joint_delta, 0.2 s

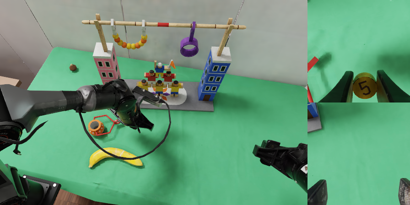R joints -6 43 -43 0 54 0, 215 -329 255, 62 -5 -78, -10 -99 -2, 67. L joints -43 108 -69 6 48 -31, 283 67 80, 13 -2 -99, -27 -96 -2, 21. Camera 10 -66 724, 49 11 -86, 21 -98 0

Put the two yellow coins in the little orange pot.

R500500500500500500501 L539447557488484544479
